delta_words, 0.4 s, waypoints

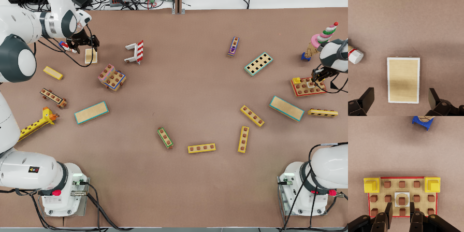R 690 958 548, -2 100 2, 99 1 14, 31. L -475 982 742, -1 100 -1, 99 1 11, 88. Camera 1038, -1 94 35, 100 1 0

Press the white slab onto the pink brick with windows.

R left 2 near 1 tipaway 0 close 1 L right 1 down 3 away 5 tipaway 1 tipright 1 close 1
